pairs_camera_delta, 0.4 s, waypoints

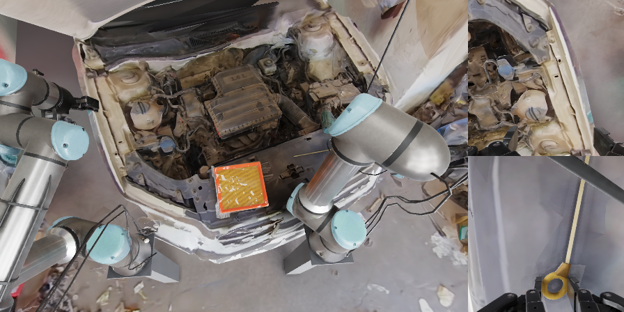R 510 -33 1205, -5 33 94, -38 -88 29, 33. L -490 -149 819, -5 4 100, -99 9 -5, 87. Camera 1046, 0 -51 -86

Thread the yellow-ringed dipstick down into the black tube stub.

R: position x=-1 y=+5 z=-4 rotation rx=+0.0 ry=+0.7 rz=+1.2 grip=+14 | L: position x=+0 y=+0 z=+0
